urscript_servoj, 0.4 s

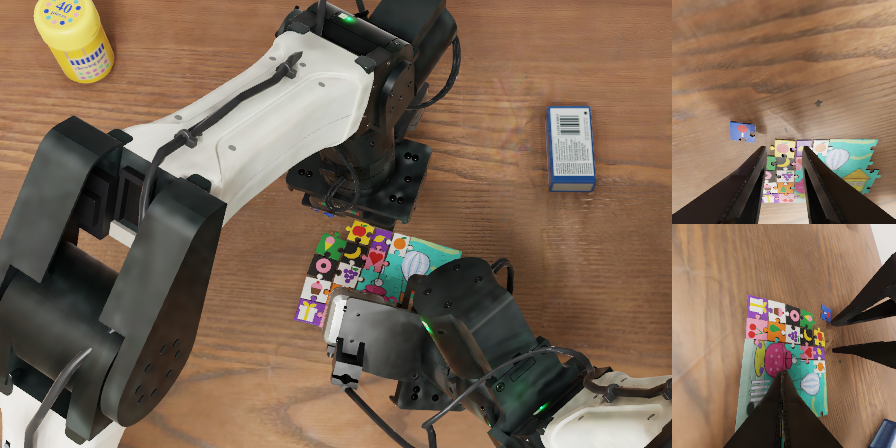R joints 43 103 29 32 1 -45, 284 14 25, 55 50 -66, 82 -20 53, 0. L joints -29 127 95 -56 0 -13, 372 42 30, 2 -1 -100, -27 -96 1, 30. Camera 5 1 850, 39 7 -92, 6 -100 -5
servoj([0.7504, 1.7907, 0.5090, 0.5580, 0.0107, -0.7820]) # right
rq_move(255) # right
servoj([-0.5047, 2.2244, 1.6548, -0.9785, 0.0040, -0.2322]) # left
rq_move(170) # left

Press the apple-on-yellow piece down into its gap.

servoj([0.7541, 1.8230, 0.5088, 0.5538, 0.0183, -0.7706]) # right
rq_move(171) # left
